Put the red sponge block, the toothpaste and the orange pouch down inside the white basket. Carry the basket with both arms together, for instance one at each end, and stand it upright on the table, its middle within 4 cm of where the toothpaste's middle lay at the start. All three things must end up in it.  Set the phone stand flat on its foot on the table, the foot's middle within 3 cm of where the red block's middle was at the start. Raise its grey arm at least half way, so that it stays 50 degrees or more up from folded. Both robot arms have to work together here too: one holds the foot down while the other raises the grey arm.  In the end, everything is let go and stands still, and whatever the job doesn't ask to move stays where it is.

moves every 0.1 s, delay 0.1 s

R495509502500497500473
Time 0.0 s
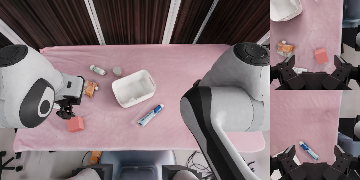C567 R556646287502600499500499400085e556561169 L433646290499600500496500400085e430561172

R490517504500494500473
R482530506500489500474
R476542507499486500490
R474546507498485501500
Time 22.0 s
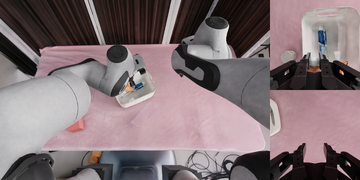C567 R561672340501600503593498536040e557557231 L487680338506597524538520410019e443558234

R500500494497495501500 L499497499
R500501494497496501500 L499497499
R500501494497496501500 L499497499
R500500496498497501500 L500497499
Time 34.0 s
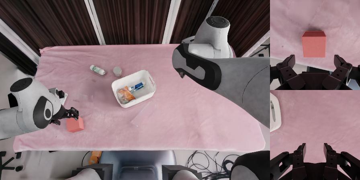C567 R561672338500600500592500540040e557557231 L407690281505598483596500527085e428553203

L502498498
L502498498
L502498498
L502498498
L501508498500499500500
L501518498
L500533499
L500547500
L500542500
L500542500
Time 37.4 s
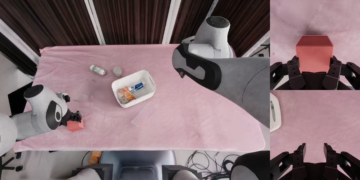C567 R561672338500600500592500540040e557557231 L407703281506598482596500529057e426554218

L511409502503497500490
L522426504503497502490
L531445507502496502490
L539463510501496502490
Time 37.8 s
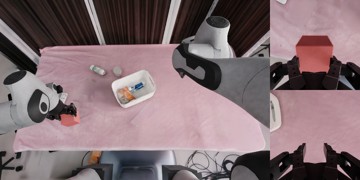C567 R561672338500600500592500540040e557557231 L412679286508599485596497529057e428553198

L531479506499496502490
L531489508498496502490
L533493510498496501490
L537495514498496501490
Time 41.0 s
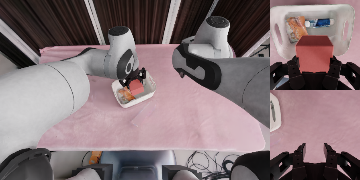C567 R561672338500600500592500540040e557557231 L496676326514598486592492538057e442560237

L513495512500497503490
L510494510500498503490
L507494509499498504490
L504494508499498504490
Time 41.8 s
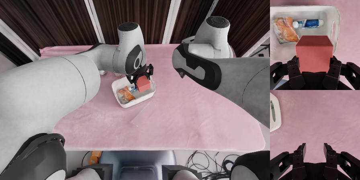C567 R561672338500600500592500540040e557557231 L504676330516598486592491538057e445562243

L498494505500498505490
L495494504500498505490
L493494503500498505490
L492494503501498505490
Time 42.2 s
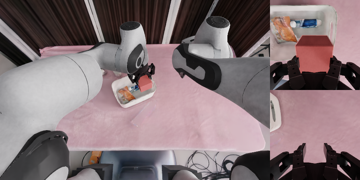C567 R561672338500600500592500540040e557557231 L506676330516598485592491539057e446563244

L492494503501498505490
L493494502501499504490
L494495501
L495496500
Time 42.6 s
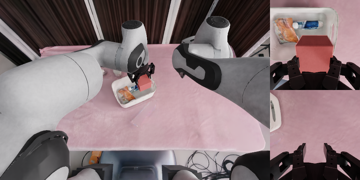C567 R561672338500600500592500540040e557557231 L505675331512598486592494540057e446563244

L496498500
L497499499
L498499498
L499499498
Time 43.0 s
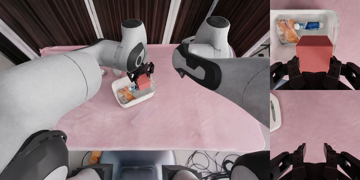C567 R561672338500600500592500540040e557557231 L504675332512598486591495540057e445563244

L500499498
L499499498
L499499498
L499499498
L499499498
L499499498
L499500498
L499501498
L499501498
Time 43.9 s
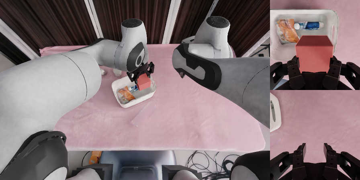C567 R561672338500600500592500540040e557557231 L504674331512598486592495540057e445563244

hold
hold
hold
hold
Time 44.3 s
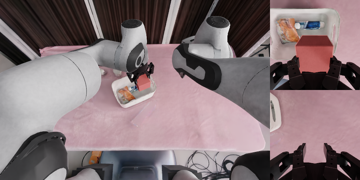C567 R561672338500600500592500540040e557557231 L504674331511598486592495540057e445563243

hold
L500511501
L500522501
L501537501
L502548502
L503549504
L504552505
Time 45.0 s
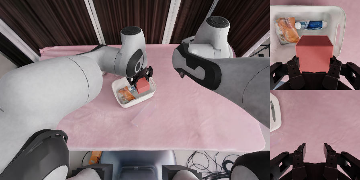C567 R561672338500600500592500540040e557557231 L502683329511598486591495541057e446564246

L505549506
L505545507
L505534507
L504529507
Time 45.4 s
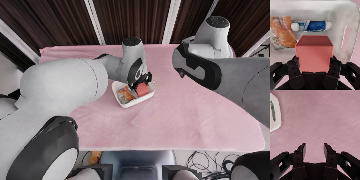C567 R561672338500600500592500540040e557557231 L503695328512598486591495541057e447567251

L504525508
L503523508
L503523507501503500490
L503522507
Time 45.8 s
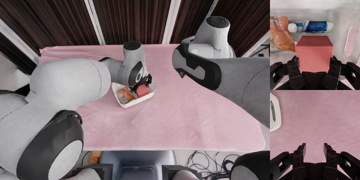C567 R561672338500600500592500540040e557557231 L503700328512598486591495541057e448569253

L503519507
L503518507
L502518508
L502519508
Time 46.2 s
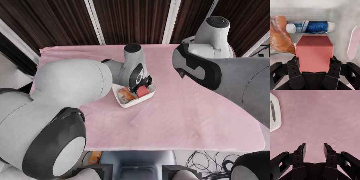C567 R561672338500600500592500540040e557557231 L503702328511598485591495541057e448570255

L502518508
L503516508501502500522
L503513508501502500522
L503511508501502500522
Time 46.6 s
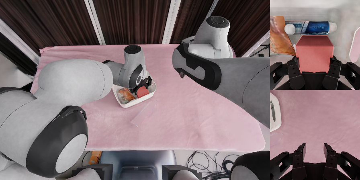C567 R561672338500600500592500540040e557557231 L503704328511598485591495541059e449571256

L503510508501502500517
L502510508501502500506
L503509507
L503507507
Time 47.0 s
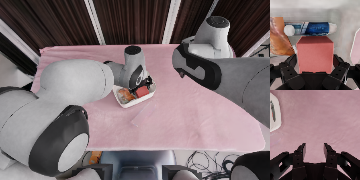C567 R561672338500600500592500540040e557557231 L503705329511598486592495540079e449572256

L503504506
L502501505
L501499502
L500498500
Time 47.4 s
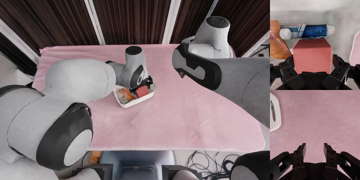C567 R561672338500600500592500540040e557557231 L504707331511598486592495539079e450573258

L499497498
L499498498
L499498498
L499498498
L499498498
L499498498
L499498498
L499498498
L499498498
L499498498
L499498498
L499498499
L499498499
L499498499
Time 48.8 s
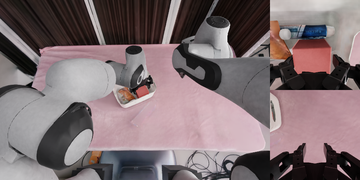C567 R561672338500600500592500540040e557557231 L504707330511598486592495539079e450574258

hold
hold
hold
hold
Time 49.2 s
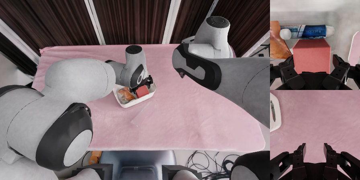C567 R561672338500600500592500540040e557557231 L504707330511598486592495539079e450573257

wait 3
L500491499
L500480499
R494501501 L500466500
R489503501499500500500 L500454500
R483504502 L500449500
R472507504497501501500 L492450497500499499461
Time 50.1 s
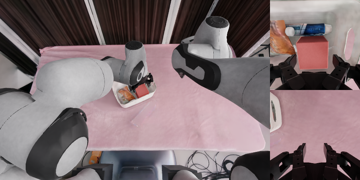C567 R560672338500600500592500540040e557557231 L503698330510598486592496538079e449570253

R463510505496501501500 L483455495500498499461
R459512507495501501500 L477462493500498498461
R456515509495502501500 L467476490501498498476
R456517512494502501500 L461487487501498498490
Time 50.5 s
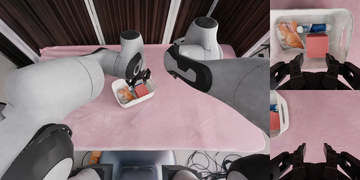C567 R551673337500600499591501541040e555557232 L498684330509599487592497538045e445564245

R456518515494502501500 L457495484501499497500
R456519517494502501500 L456499483502499497500
R456519519494502501500 L457500485503499496500
R458518518494501502500 L461500486504498496500
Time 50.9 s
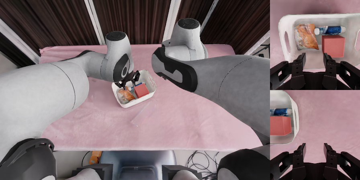C567 R538676338499600496592502540040e553558235 L484682326507599488592498538040e441560238

R468516517494501501500 L474499490503498496500
R472514516495502501500 L479499492503498496500
R476513515495502501500 L484499494503499496500
R477512514495502501500 L486499496503499496500
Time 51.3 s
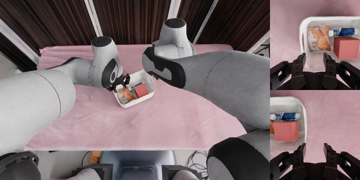C567 R528679339499600493592504540040e551561240 L472683322507599490592498539040e438557232

R478511513495502501500 L488499497503499496500
R480511513496502501500 L490499499503499496500
R483511512496501501500 L493499500503499496500
R484510511496501501500 L495499500502499496500
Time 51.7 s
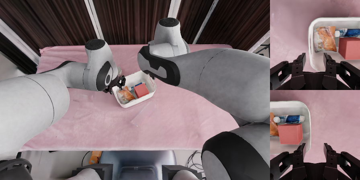C567 R524680340499600491592505540040e550562242 L468683320507599490592497539040e437556230

R485510511496502501500 L495499500502499496500
R485510511497502501500 L496498501502499496500
R485510511497502501500 L495498501503499496500
R487509510497502501500 L498498502503499496500
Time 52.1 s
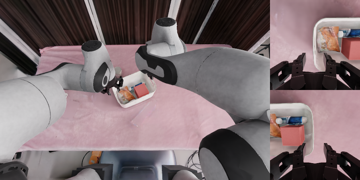C567 R522680341499600490592505540040e550563244 L465683319507599491592497539040e436556228

R490509510497501501500 L501498503502499496500
R492508510497501501500 L503498503502499496500
R493508510497501501500 L505498504502499496500
R493508509497501501500 L505499504502499496500
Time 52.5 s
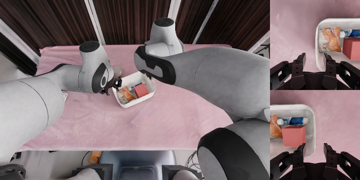C567 R521680341499600490592505540040e549563245 L464683319507599491592497539040e436556228

R493508509497501501500 L505499504502499496500
R493508509498502501500 L503499503502499496500
R495506509 L502499502
R497503506
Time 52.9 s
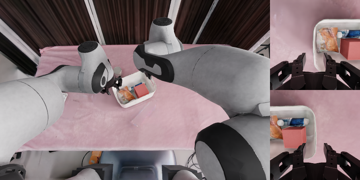C567 R519682342498599488592506539040e549564247 L465683320510599493592494539040e436556228

R499499503
R500496500
R501496498
R501496497
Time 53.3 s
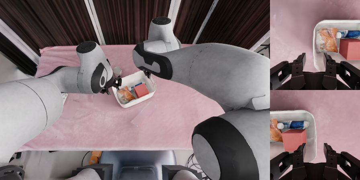C567 R519683344498599488592507538040e549566249 L464682320511599493591493540040e436555227

R501497496
R502497496
R502497496
R502497496
R502497496
R501498496
R501499496
R501500496
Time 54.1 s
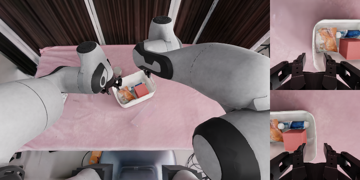C567 R519682344498599488592507538040e549566249 L465682320511599493592493539040e436555227

R501501497
hold
hold
hold
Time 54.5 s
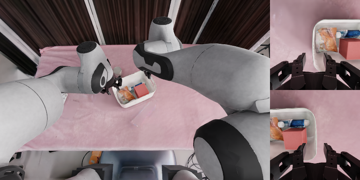C567 R519682342498599487592507538040e549565248 L465682320511599493592493539040e436555227

R500500502
R499500502
R499500502
R499500502
R499500502
R499500502
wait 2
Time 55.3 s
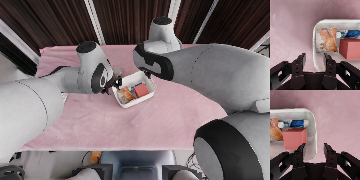C567 R519682343498599488592507538040e549565248 L465682320511599493592493540040e436555227

hold
R500509502500499500500 L500509499500499500500
R500517503500498500500 L500517499
R499529503 L501528499499498500500
R499539503499497500500 L501537499
R500543504499497500500 L502539501
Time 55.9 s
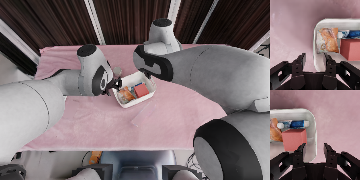C567 R519685343497599489592507538040e549566249 L464686319511599494591492540040e436556228

R500543505499497500500 L502539503
R500535506499497499500 L503531504
R501527506499497499500 L503523504
R502517506499497499500 L503513504
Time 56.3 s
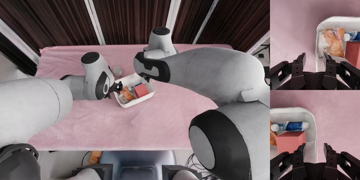C567 R518694342496599488592508538040e549568253 L464695318511599493591493541040e437558234

R502510506500497499500 L503506505
R502506507500497499487 L503502505500500500488
R502505507500497499487 L503501505500500500488
R502505506500497498477 L503501505500500500477
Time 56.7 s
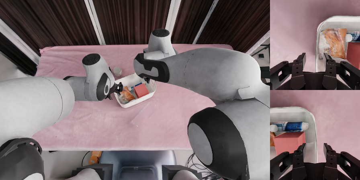C567 R518696342496599488592508537027e548569254 L464697318511599493591493542028e437558236

R502505506500497498489 L503501504500500500488
R502504506500497498482 L503500504500500500481
R502504506500497498491 L503500504500500500491
R502503506500497498486 L503499504499500500486
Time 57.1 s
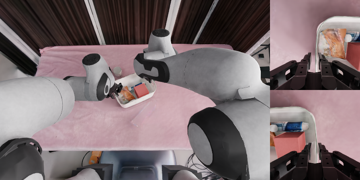C567 R518696342496599488592508538012e548569254 L464697319511599494591493542013e437558236

R502503506500497499493 L502499503499500500494
R501503505500498499492 L501500502499500500492
R502503504
R502502504 L500500501
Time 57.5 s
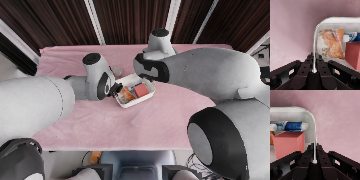C567 R518696343497599488591508541004e548569254 L465697319511599494591492541004e437558236

R502502504 L500499501
R502498504 L500495501
R502494503 L500492500
R502485502 L499482499
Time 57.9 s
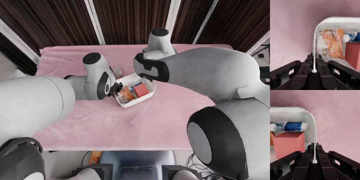C567 R518696343497599488591507541004e548570254 L465697320511599494591492541004e438558236

R502476501 L499474499
R501467501 L499464498
R500459499 L498457497
R500464497 L498462495
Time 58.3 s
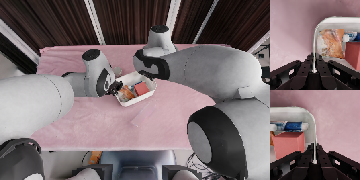C567 R519693345498599487591507541004e548569254 L466693321512599493591492541004e437558236

R500472495 L498470493
R500481493 L498479491
R500488493 L497486490
R499492493 L497489491
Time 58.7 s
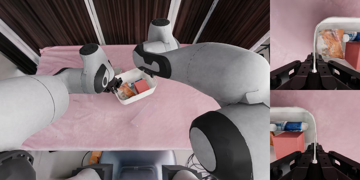C567 R519686345498599487591507541004e549568252 L466687322512599493591492541004e437557232

R499495494 L497493492
R500497495 L497496493
R500499496 L498498495
L498500498
